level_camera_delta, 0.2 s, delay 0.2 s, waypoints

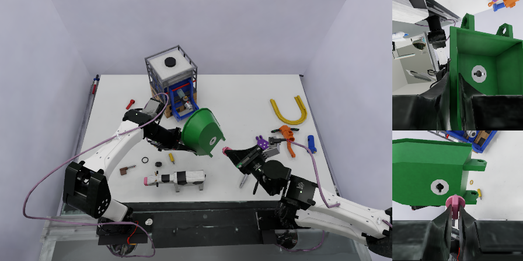R 136 738 359, -49 20 85, 48 87 7, 8. L 3 754 379, 75 65 -11, 31 -21 93, 9. Camera 981, 2 86 52, 100 -2 0

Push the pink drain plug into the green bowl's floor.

R488484508503501512492 L500500500500500500491
